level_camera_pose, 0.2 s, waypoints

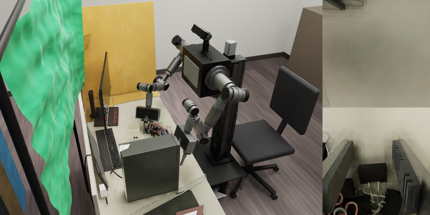R -101 1256 1533, -8 94 -34, -97 -1 23, 27. L 94 1145 1176, -24 96 -10, -36 1 93, 92. Camera 1274, 0 56 83, 100 0 0
R475814633492594466403499523027 L523786544476596490464501593092

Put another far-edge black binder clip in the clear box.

R475814635492594467403499523026 L523786544476596489464501593092
